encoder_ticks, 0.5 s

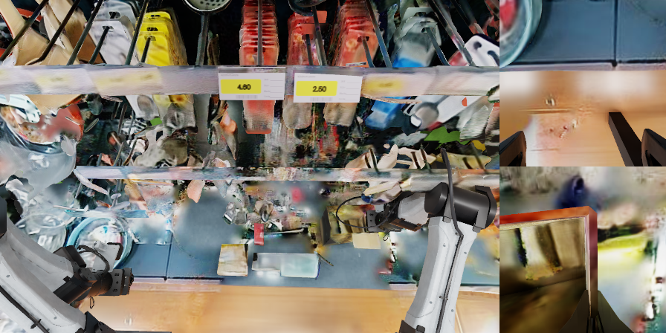R joints -20 163 74 14 -4 -19, 379 -405 132, 26 -3 -97, -2 -100 2, 3. L joints 42 136 21 36 10 41, 168 393 233, 24 -1 -97, 0 -100 1, 75. Camera 48 -5 1131, 48 3 -88, 2 -100 -2
1821,3908,2894,2204,2007,1836,3,2531,3599,2284,2452,2159,2519,75

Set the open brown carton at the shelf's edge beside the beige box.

1909,3706,2733,2199,2026,1929,0,2532,3592,2284,2452,2160,2518,76
